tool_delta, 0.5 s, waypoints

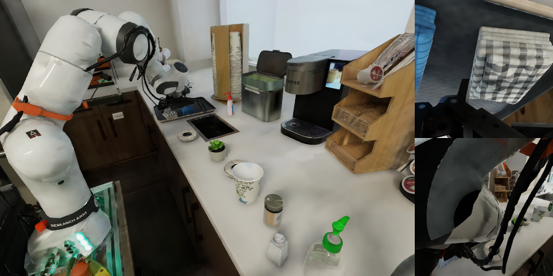R -269 434 1135, -38 79 49, -80 -2 -60, 88. Camera 484, -4 49 87, 100 9 0

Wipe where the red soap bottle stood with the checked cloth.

R495494529501501498499
